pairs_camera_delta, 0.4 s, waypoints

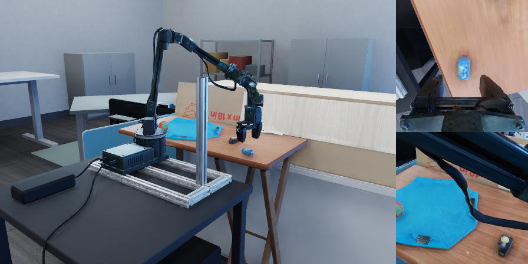R 158 15 995, 0 96 27, 81 -16 56, 50. Camera 337, 1 -96 -26

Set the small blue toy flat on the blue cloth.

position x=-1 y=+40 z=+13 rotation rx=-0.2 ry=-0.4 rz=+0.4
